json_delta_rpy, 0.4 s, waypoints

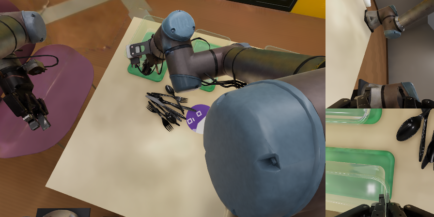R 566 51 90, 30 34 -89, -92 35 -17, 3. L 287 333 187, -80 -53 -27, -35 6 93, 46. Camera 67 -5 769, 42 -1 -91, -1 -100 0

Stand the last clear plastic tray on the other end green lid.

{"right": {"position": {"x": -0.1, "y": 0.2, "z": -28.3}, "rotation": {"roll": 0.0, "pitch": 0.0, "yaw": 0.1}, "grip": 0.00}, "left": {"position": {"x": -0.1, "y": -0.1, "z": 0.0}, "grip": 0.53}}
